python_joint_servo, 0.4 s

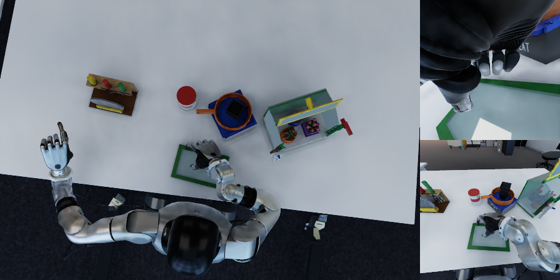R joints -31 -28 60 -37 -34 58 40, 226 56 25, -28 46 -84, -89 -45 6, 50, tips -16 -65 136, -16 -129 133, 0 -81 80, 14 -82 76, 29 -85 72. L joints 33 70 -2 28 21 -9 78, 217 448 138, 93 27 -26, 28 -5 96, 53, tips -11 59 137, -13 126 133, 0 80 80, 14 84 74, 31 84 74. Camera 85 -33 1461, 14 3 -99, 20 -98 0
right.servo_j([-0.541, -0.481, 1.047, -0.640, -0.601, 1.018, 0.702])
right.gripper.move(0.050)
right.move_thumb(-0.016, -0.065, 0.136)
right.move_index(-0.016, -0.129, 0.133)
right.move_middle(0.000, -0.081, 0.080)
right.move_ring(0.014, -0.082, 0.076)
right.move_little(0.029, -0.085, 0.072)
left.servo_j([0.568, 1.226, -0.036, 0.492, 0.366, -0.162, 1.361])
left.gripper.move(0.053)
left.move_thumb(-0.011, 0.059, 0.137)
left.move_index(-0.013, 0.126, 0.133)
left.move_middle(0.000, 0.080, 0.080)
left.move_ring(0.014, 0.084, 0.074)
left.move_little(0.031, 0.084, 0.074)

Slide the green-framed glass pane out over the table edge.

right.servo_j([-0.488, -0.496, 1.069, -0.577, -0.584, 0.941, 0.641])
right.gripper.move(0.049)
left.gripper.move(0.052)
left.move_thumb(-0.011, 0.060, 0.137)
